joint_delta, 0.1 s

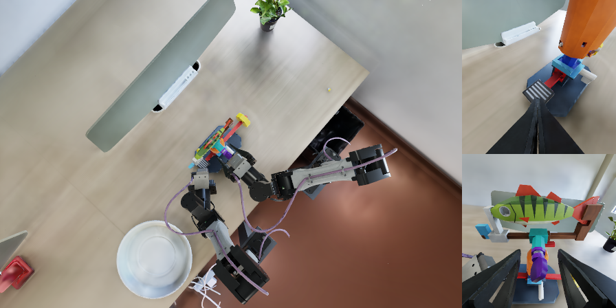R joints 56 78 39 24 58 6, 314 -10 253, 99 -5 -14, -3 -99 12, 54. L joints -6 93 28 27 33 23, 353 94 83, 61 -60 -51, -70 -71 -1, 0. Camera 240 50 1176, 7 -7 -100, -75 -66 0

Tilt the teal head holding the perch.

R500501499497498501499 L499498500502503498500
